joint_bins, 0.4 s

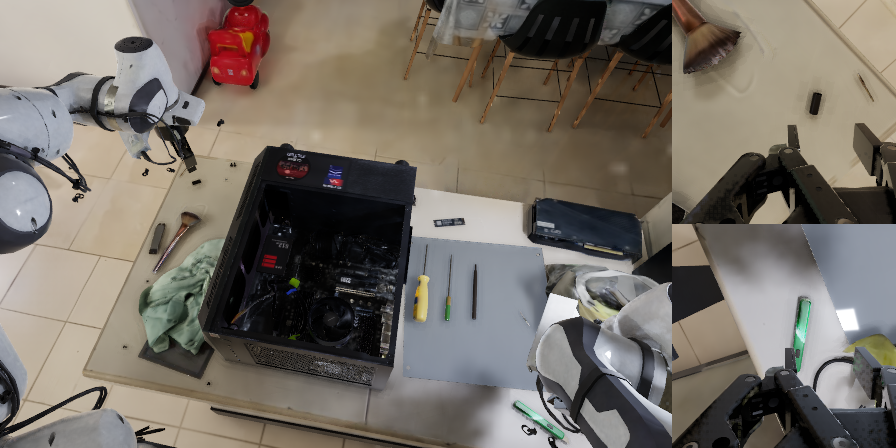R joints -11 -28 -12 -167 -7 134 91, 287 -417 151, -7 4 -100, 94 -32 -8, 47. L joints 33 42 -28 -90 22 126 42, 690 438 96, 1 0 -100, 71 70 1, 45. Camera 56 -62 966, 51 10 -85, 19 -98 0

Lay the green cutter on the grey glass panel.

119 123 130 126 127 124 144 138 130 130 125 129 130 128 143 133
